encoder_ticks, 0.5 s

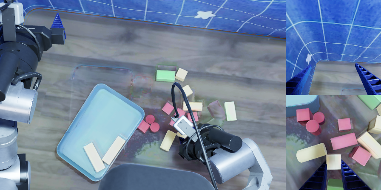R joints 1 -31 25 -121 -32 71 -113, 270 -116 20, 28 41 -87, 82 -57 0, 30. L joints -20 24 13 -138 14 90 75, 476 302 332, 88 7 -47, 8 -100 -1, 103. Camera 147 -2 1135, 20 3 -98, 13 -99 0
2060,1700,2329,671,1684,2853,767,30,1821,2316,2200,478,2211,3077,2902,103

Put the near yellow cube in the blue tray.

2048,1686,2309,587,1670,2933,805,16,1821,2316,2200,478,2211,3077,2902,103
